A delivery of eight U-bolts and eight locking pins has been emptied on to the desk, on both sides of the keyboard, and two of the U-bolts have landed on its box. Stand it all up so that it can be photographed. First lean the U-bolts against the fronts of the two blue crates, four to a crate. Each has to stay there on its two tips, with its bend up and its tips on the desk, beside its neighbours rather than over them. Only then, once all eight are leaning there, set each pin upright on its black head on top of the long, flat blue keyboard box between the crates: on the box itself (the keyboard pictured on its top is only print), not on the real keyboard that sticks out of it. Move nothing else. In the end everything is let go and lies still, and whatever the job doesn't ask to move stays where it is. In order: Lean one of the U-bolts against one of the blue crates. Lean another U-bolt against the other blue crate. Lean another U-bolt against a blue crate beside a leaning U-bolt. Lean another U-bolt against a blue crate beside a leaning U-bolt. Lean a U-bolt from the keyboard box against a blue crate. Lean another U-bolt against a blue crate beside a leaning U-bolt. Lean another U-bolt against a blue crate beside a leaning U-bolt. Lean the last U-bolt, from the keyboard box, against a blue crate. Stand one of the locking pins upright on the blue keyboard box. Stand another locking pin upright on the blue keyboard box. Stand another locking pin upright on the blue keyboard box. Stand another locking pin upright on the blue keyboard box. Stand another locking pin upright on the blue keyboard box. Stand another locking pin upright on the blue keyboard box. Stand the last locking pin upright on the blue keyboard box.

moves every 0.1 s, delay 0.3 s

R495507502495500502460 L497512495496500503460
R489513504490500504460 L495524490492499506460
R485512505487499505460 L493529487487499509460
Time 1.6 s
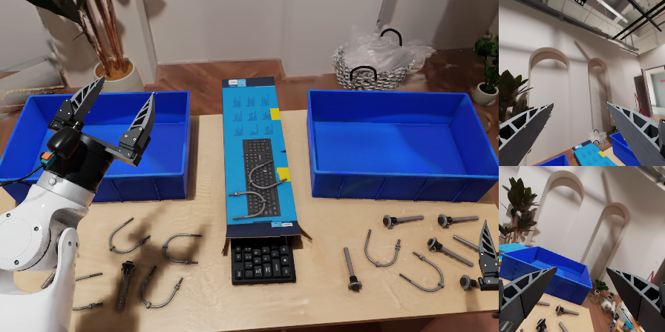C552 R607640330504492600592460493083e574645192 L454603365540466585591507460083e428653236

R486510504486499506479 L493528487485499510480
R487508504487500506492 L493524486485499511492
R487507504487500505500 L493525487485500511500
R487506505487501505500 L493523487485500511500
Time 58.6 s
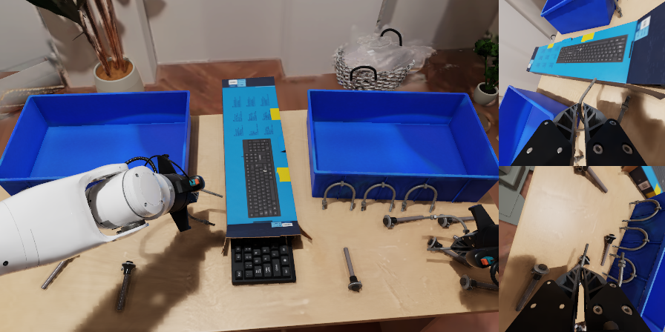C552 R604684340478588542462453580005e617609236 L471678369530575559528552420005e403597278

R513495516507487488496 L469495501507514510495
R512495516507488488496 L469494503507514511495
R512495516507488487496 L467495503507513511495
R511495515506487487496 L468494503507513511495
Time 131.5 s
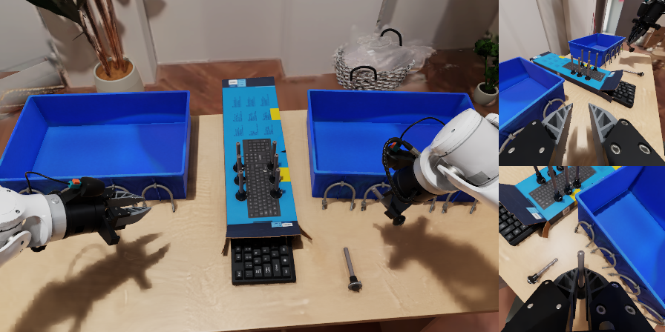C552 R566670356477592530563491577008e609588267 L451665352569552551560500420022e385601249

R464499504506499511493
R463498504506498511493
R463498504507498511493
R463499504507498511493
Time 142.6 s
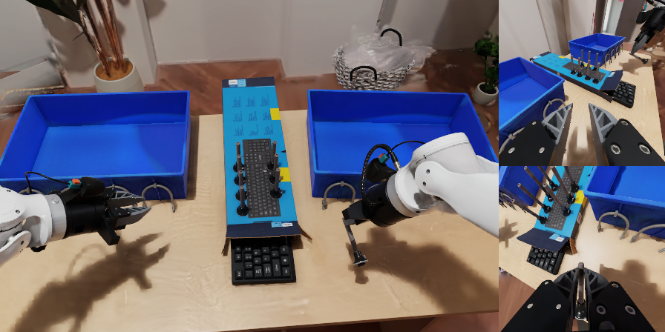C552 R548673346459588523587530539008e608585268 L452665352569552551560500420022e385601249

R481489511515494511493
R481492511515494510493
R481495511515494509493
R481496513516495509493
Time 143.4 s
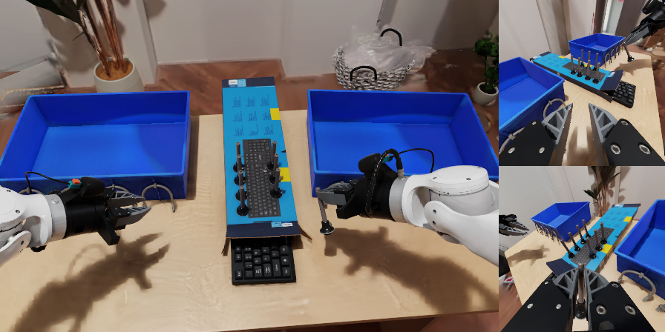C552 R533663356431554548568528568008e610590264 L452665352569552551560500420022e385601249

R480501512517497508493
R480502513517498508493
R481506513517499508493e481532512
R483511511516499508493e478536511
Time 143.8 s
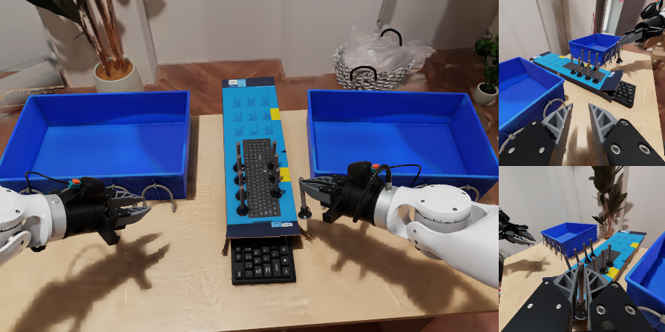C552 R525662362422531555561518577008e606597269 L452665352569552551560500420022e385601249

R490509507509500505493
R496512504506500503493
R499511504507500503493
R498516501506500502493
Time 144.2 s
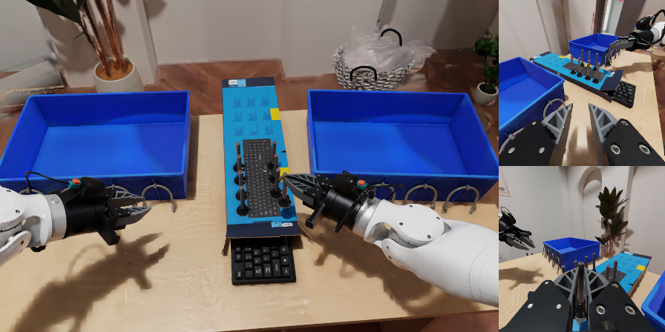C552 R517664366419509558558506581008e599608273 L452665352569552551560500420022e385601249

R499511502505501502493
R500508502503501502493
R500506501
R500506501
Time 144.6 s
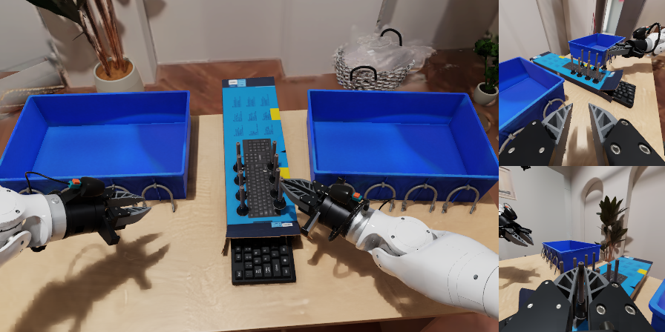C552 R516668367419501558558501581008e594614275 L452665352569552551560500420022e385601249

R500507501
R500507501e496511496
R501505501e498510495
R501502501
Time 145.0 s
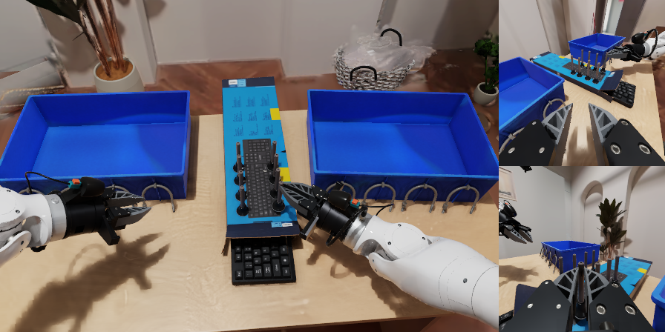C552 R516671367419499558558500581008e592617275 L452665352569552551560500420022e385601249

hold
hold
hold
hold
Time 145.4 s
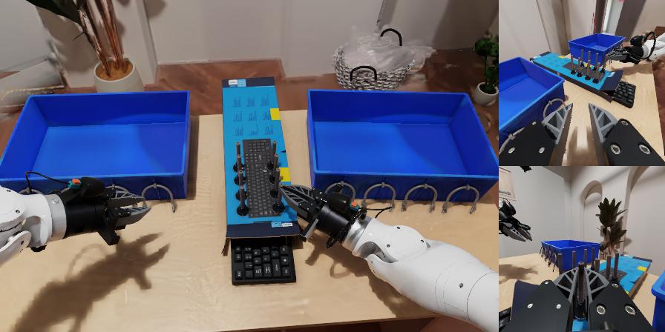C552 R516673367419498559559500581008e591620274 L452665352569552551560500420022e385601249

hold
R500501500
R500501500500500500516
R500500500500500500516
R500500500500500500513
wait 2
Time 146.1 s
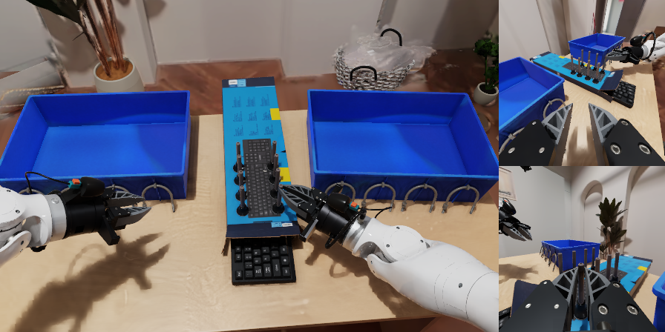C552 R516673367419499559559500581016e590620274 L452665352569552551560500420022e385601249

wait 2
R507491495
R515483490
R523475485
R524473481
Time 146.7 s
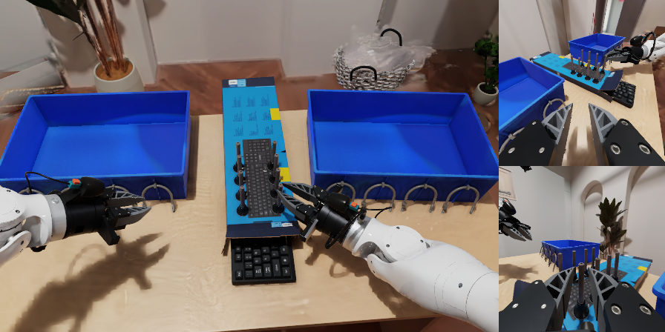C552 R516673367419498559559500581023e592619274 L452665352569552551560500420022e385601249

R524472482e529484474
R523474483e526486473
R520476485
R518480486
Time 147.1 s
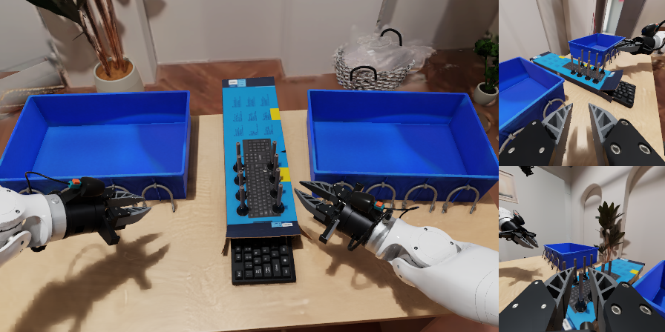C552 R525663361419499559559500581023e602612267 L452665352569552551560500420022e385601249

R509487492
R503495498
R498499499
hold
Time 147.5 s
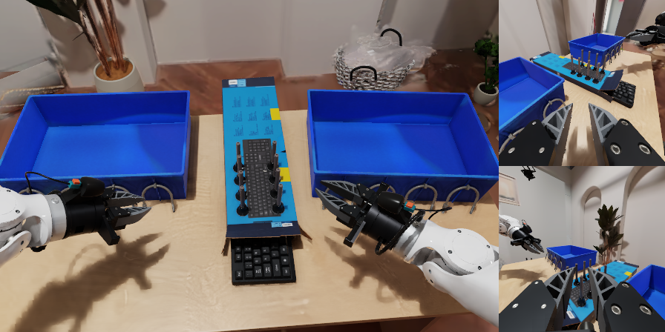C552 R533655355419499559559500581023e610607259 L452665352569552551560500420022e385601249

hold
hold
hold
hold
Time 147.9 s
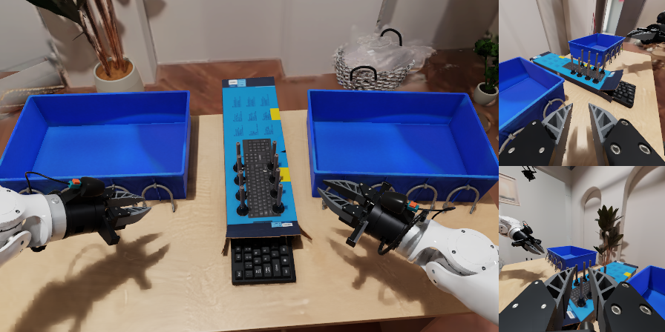C552 R533654355419498559559500581023e611607258 L452665352569552551560500420022e385601249

hold
hold
hold
hold
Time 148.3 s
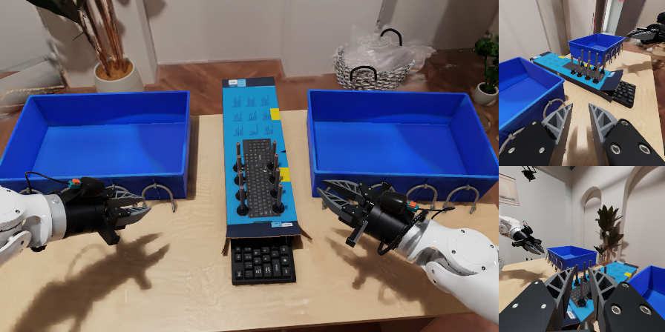C552 R533654355419498559559500581023e611607258 L452665352569552551560500420022e385601249

hold
hold
hold
hold
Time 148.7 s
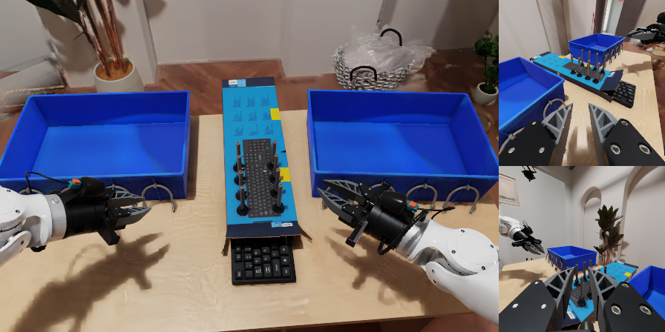C552 R533654355419498559559500581023e611607258 L452665352569552551560500420022e385601249

done
